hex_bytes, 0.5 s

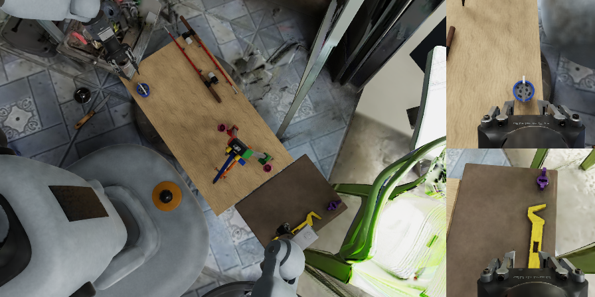R 228 1195 -14, 24 94 23, 66 1 -75, 38. L -311 1183 514, 30 87 -40, -80 1 -60, 39. Camera 1424, 0 98 21, 100 0 0

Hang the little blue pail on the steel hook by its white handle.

7B38988DE7B27348EF9AC8008008008008008009A7
